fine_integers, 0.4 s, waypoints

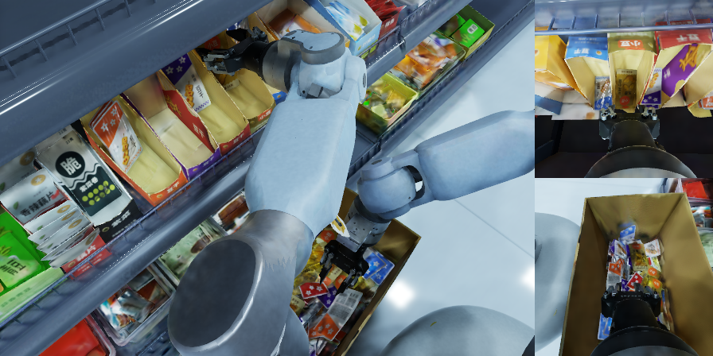R 345 -5 276, -5 37 -93, 99 12 0, 37. L 749 -73 647, 93 -3 -36, 4 100 0, 70. Camera 228 291 1179, 38 -37 -85, -69 -72 0
34471,-490,27649,-18776,-21179,-3659,3660,74919,-7314,64661,371,19393,-191,6989

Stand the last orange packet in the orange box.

34471,-490,27653,-18765,-21190,-3664,3568,75230,-7364,65912,360,19389,-214,7048
